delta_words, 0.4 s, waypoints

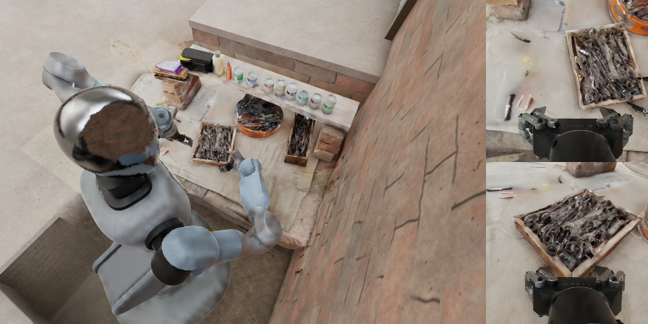R -90 1264 760, -42 72 56, 76 -5 64, 90. L -300 1121 774, 9 96 26, 95 0 -32, 104. Camera 1273, 0 86 51, 100 0 0

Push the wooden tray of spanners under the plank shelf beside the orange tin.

R left 36 up 4 away 11 tipaway 2 cw 2 tipleft 2 close 4 L right 0 tipaway 0
